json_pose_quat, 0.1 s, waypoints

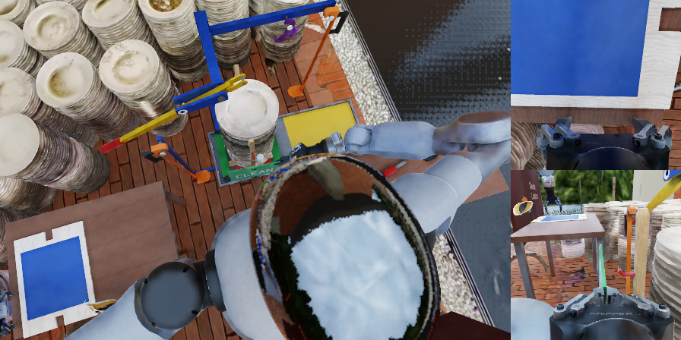R 278 -86 488, 6 95 -30, 100 -8 -4, 5. L 51 874 481, 0 27 -96, -100 -3 0, 88. Camera 50 58 1474, 22 -6 -97, -28 -96 0
{"right": {"position": [0.278, -0.086, 0.488], "rotation": [0.413, -0.599, -0.539, -0.424], "gripper": 0.005}, "left": {"position": [0.051, 0.874, 0.481], "rotation": [0.097, -0.710, 0.691, 0.096], "gripper": 0.088}}

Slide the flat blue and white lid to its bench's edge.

{"right": {"position": [0.282, -0.092, 0.487], "rotation": [0.406, -0.594, -0.544, -0.432], "gripper": 0.000}, "left": {"rotation": [0.097, -0.709, 0.692, 0.097]}}
